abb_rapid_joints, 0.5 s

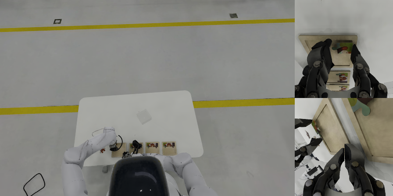R joints -46 -88 -19 -59 71 8 -20, 363 144 12, 41 54 -73, -44 -58 -68, 0. L joints 26 -67 23 -56 -135 38 34, 431 214 22, -2 0 -100, 100 -3 -2, 34. Camera 27 -28 1445, 50 -2 -87, -7 -100 -1
T_ROB_R: MoveAbsJ [-46.0,-87.7,-18.7,-58.5,71.4,8.0,-19.9], vmax, fine, tool0;
T_ROB_R: g_MoveTo 0.0;
T_ROB_L: MoveAbsJ [25.7,-66.9,23.4,-56.3,-135.3,37.7,33.6], vmax, fine, tool0;
T_ROB_L: g_MoveTo 33.7;

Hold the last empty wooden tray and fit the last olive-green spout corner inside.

T_ROB_R: MoveAbsJ [-46.1,-87.8,-18.7,-58.3,71.4,8.1,-19.8], vmax, fine, tool0;
T_ROB_L: MoveAbsJ [25.9,-66.7,23.3,-56.6,-135.9,37.3,34.1], vmax, fine, tool0;
T_ROB_L: g_MoveTo 46.9;
